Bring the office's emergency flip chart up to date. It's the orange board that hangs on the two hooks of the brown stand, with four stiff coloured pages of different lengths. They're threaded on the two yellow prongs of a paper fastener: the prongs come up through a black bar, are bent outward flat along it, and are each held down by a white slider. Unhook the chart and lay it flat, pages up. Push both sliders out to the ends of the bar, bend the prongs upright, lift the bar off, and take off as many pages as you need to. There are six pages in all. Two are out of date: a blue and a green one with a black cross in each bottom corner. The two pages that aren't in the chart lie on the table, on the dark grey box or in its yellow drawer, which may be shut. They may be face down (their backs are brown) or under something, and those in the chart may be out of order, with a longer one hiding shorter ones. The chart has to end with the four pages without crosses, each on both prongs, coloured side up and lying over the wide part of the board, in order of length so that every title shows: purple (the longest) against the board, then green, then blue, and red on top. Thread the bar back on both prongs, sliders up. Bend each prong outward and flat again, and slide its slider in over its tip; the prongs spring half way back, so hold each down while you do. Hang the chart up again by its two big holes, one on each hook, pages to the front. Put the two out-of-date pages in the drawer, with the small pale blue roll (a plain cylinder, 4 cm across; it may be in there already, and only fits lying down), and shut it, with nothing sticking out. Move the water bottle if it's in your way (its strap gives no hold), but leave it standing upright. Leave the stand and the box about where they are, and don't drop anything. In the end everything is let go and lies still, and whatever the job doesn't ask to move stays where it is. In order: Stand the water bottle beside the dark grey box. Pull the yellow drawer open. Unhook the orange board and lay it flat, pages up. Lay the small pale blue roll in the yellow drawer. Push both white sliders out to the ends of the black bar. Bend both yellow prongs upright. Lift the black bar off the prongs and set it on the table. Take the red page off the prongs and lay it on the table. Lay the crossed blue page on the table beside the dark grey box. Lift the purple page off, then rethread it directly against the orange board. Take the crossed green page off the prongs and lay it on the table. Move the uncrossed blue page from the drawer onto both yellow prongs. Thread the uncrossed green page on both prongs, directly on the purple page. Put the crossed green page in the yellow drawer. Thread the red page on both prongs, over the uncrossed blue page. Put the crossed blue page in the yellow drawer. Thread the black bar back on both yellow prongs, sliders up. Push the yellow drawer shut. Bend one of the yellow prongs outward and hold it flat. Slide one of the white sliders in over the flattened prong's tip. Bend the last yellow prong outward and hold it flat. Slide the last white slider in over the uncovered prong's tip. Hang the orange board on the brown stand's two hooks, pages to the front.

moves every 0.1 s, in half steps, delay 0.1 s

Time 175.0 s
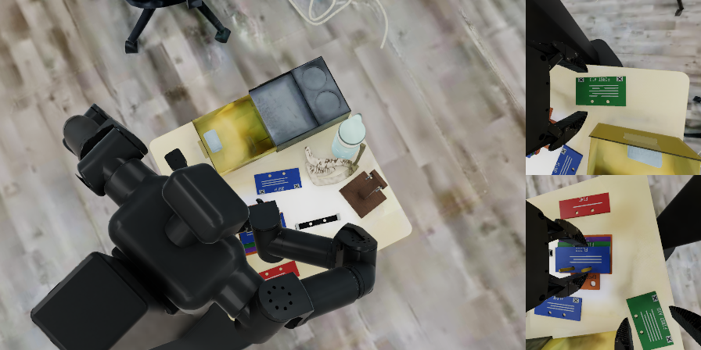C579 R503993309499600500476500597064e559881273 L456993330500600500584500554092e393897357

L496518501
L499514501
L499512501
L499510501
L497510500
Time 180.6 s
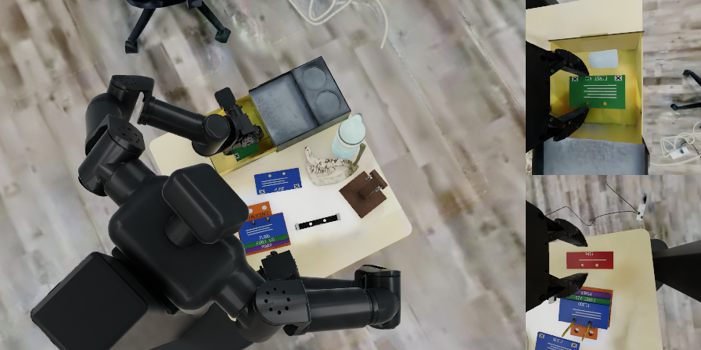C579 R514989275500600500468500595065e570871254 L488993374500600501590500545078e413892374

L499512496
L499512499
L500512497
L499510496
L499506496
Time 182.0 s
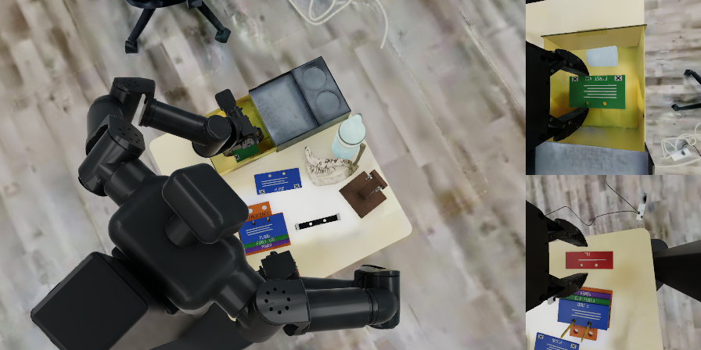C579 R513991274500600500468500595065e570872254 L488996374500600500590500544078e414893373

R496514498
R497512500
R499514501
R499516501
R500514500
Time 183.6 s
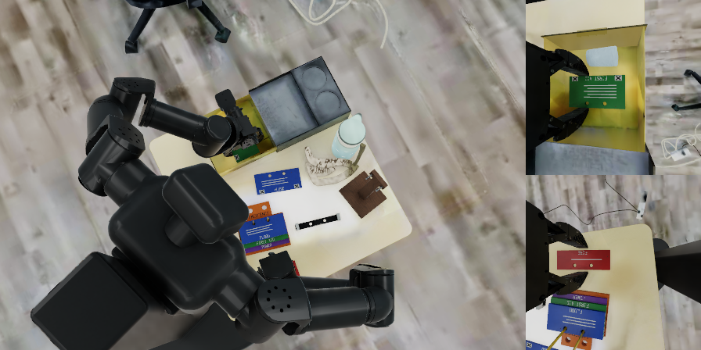C579 R512996274500600500467500595055e568875255 L487996374500600500590500544078e414893373

R500500500500500500485
R500500500500500500489
R500500500500500500489
R500500500500500500489
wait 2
R500500500
R500500500
L500500500500502500514
L500500500500502500507
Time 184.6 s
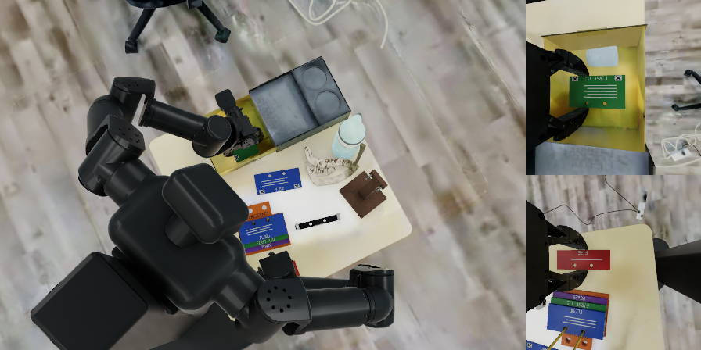C579 R512996274500600500467500595050e568875254 L487996373500600500590500544078e414893373

L500498500500500500505
R500500500
R500500500
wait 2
L500472503
L498444504
L505434506
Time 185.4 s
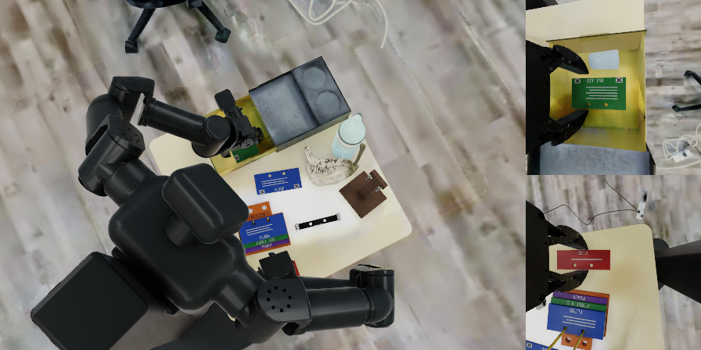C579 R512996274500600500467500595050e568875254 L487993373499600499590501544085e413892374

L508436503
L510448496500512497500
L513456493500520497500
L510470491500522500500
L512480492501522499500
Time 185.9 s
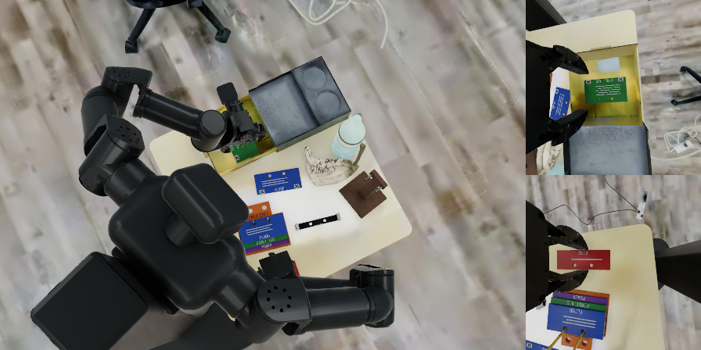C579 R512996274500600500467500595050e568875254 L489979371500600499594500534085e411888379

L510488491501524499500
R500500500 L509490489500524500500
R500500500 L512492486500528500500
R500500500 L515494486501532499500
L515496486503534500493
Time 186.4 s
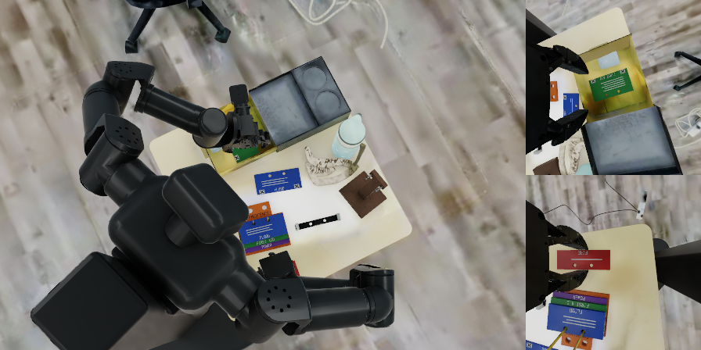C579 R512996274500600500467500595050e568875254 L491976368500600499599500513085e412885381

L516496485501538501493e525484518
R500500500 L516498482500538500494e528482518
L518498487501536499500
L515500484500534500500
L516500485500530500500
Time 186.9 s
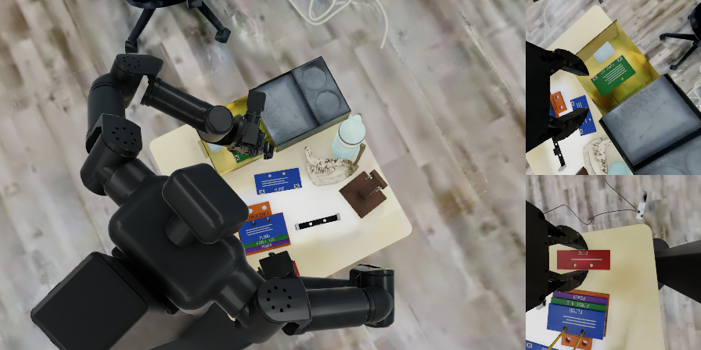C579 R512996274500600500467500595050e568875254 L495976363500600499598500480078e417882384

L515500489501530499500
L516500488501530499500
L515500486500530500500
L515500486500530500500
L515500489503530500500
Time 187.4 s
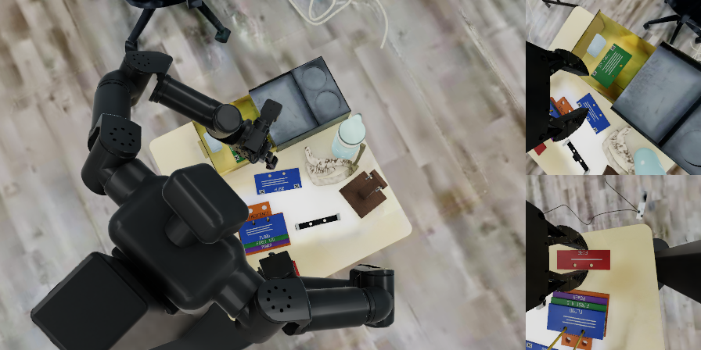C579 R512996274500600500467500595050e568875254 L498976359500600499589499454078e423881386

L515500486501530499500
L515500486501530499500
R500500500 L513500488501530499500
R500500500 L515500486500532500500
L515500486501532501500
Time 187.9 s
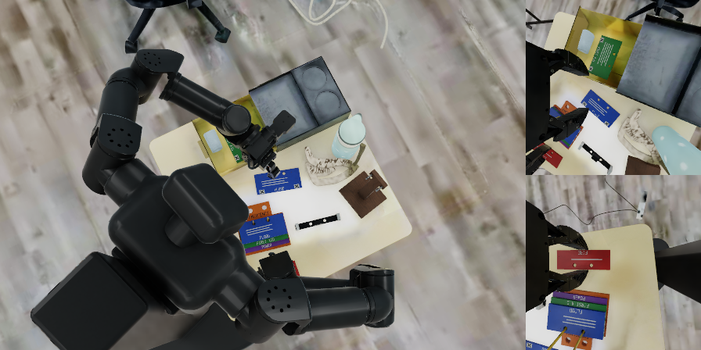C579 R512996274500600500467500595050e568875254 L501976355500600499573499431078e430879386

L519502485501536499500
L519504482501540499500
L516510485501538501500
R500500500 L516512485500534500500
R500500500 L513518491501528499500
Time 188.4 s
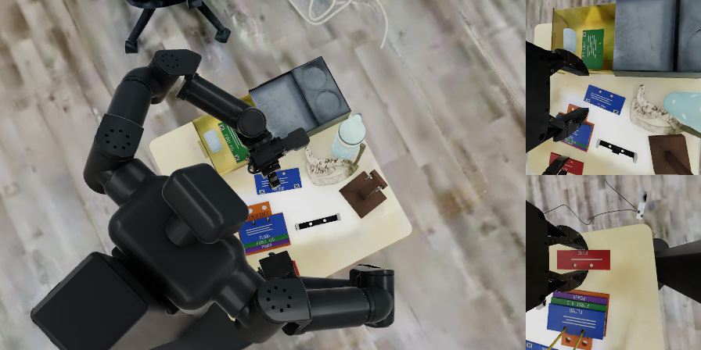C579 R512996274500600500467500595050e568875254 L505977349500600499546499411078e440878386

L510520491503526500500
L507526490501524501500
L509528492500520500500
L506530497501516501500
L504526496501512501500
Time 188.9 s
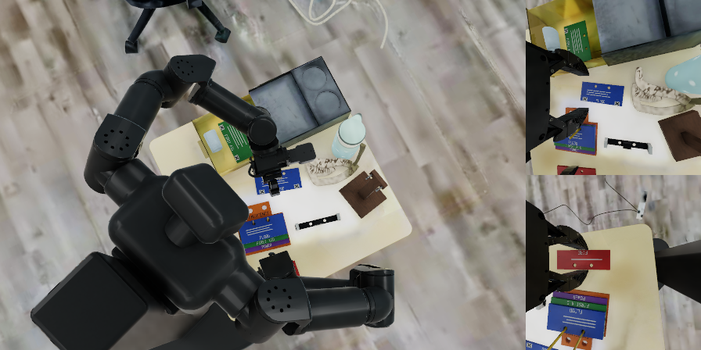C579 R512996274500600500467500595050e568875254 L508983346500600499526499404078e448878383

L504522499501510501500
L501518499500508500500
L501514499
L500512500501504501500
L500512497501506501500
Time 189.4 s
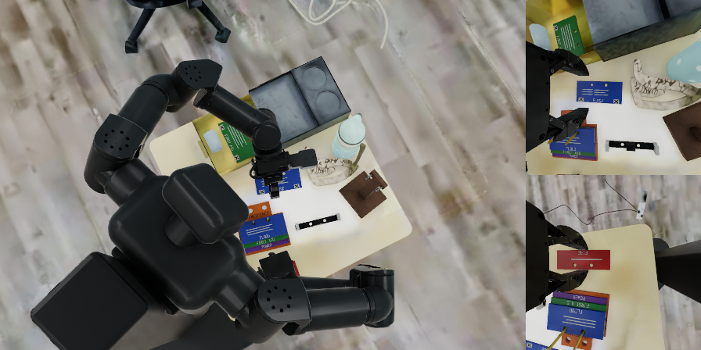C579 R512996274500600500467500595050e568875254 L509988346500600499520499402078e452878380

R500500500 L500512497500506500500
L501512499
L500510500500504500500
L499506499
Le496510496
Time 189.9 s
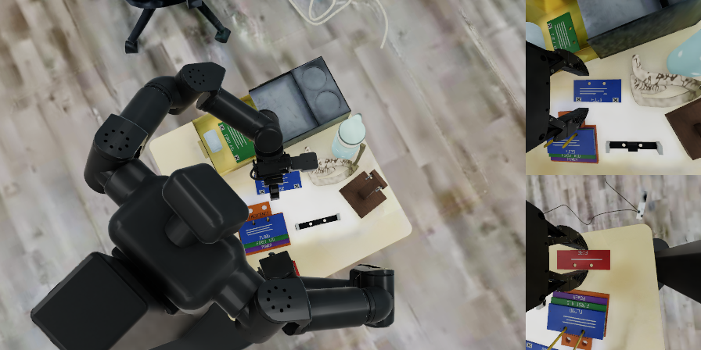C579 R512996274500600500467500595050e568875254 L509990345500600499516499401078e454879379

R500500500 Le496510496
hold
hold
hold
R500500500
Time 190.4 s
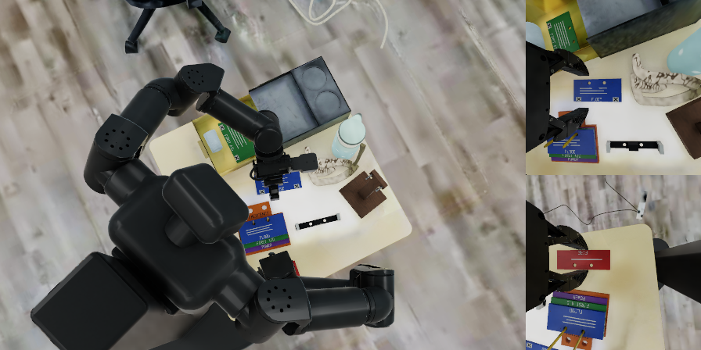C579 R512996274500600500467500595050e568875254 L509990345500600499516499401078e453880378

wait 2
L499510501
L496518501
L496518498
L497514497
L500512497
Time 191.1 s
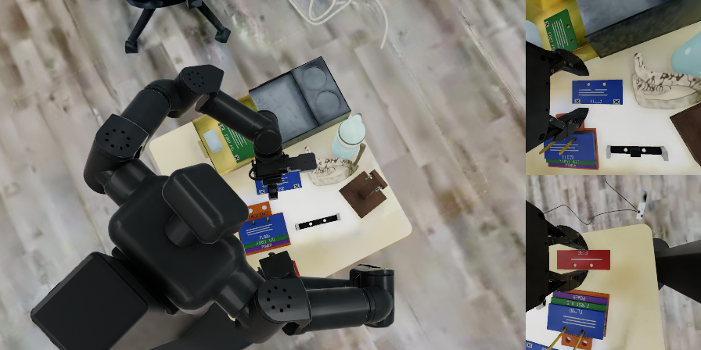C579 R512996274500600500467500595050e568875254 L508993346500600499516499401078e453881377

L500512497
L500510497
L500510497
L502512496
L502508496
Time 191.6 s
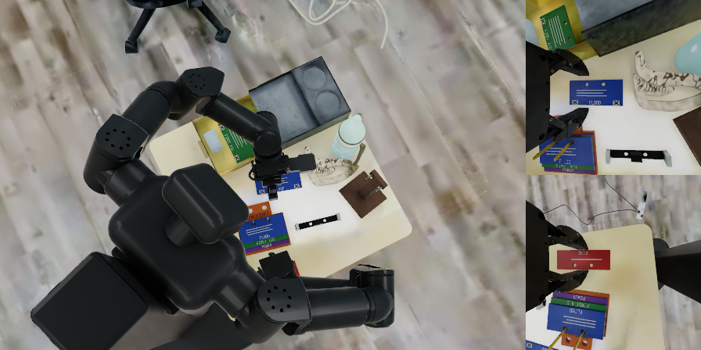C579 R512996274500600500467500595050e568875254 L508996346500600499516499401078e454882376

L500502497
hold
L503500497500500500493e497508494
L503500497500500500492e497508494
L502500496500498500494
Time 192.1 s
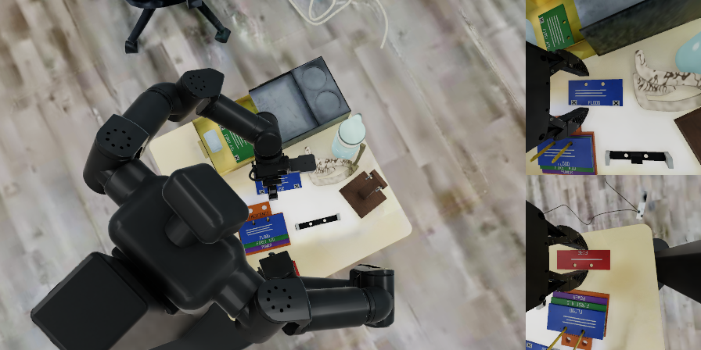C579 R512996274500600500467500595050e568875254 L508997346500600500516500401075e454883375

hold
hold
L502500496
L502500496
L500500497500500500480
L501498499500500500480
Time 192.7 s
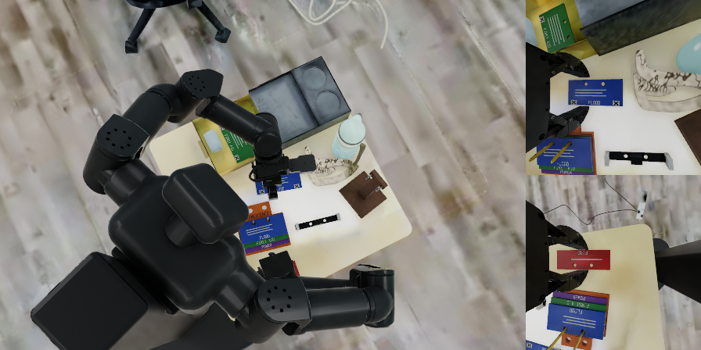C579 R512996274500600500467500595050e568875254 L508997346500600500516500401070e453883375

L503498497499500499484
L502500496499500499488
L501500499500500500488
L501500499500500500488
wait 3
R500500500
R498470507 L500472500500502500490
R498442513 L500446503
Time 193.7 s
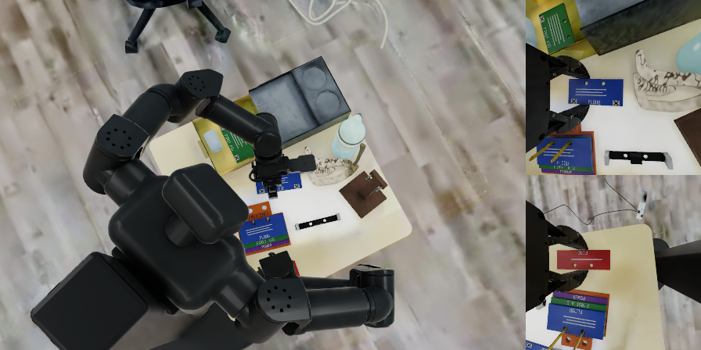C579 R512995274500600500467500595050e568874255 L508996345500600500516500401064e453883376

R488424541500502500490 L499422514499510499490
R483416562500504500490 L493412520499516499490
R477434578504504502490 L495424524501516499490
R478458574503504500490 L496440520501516499490e485478522
R485478549 L495462513500512500490e488490514
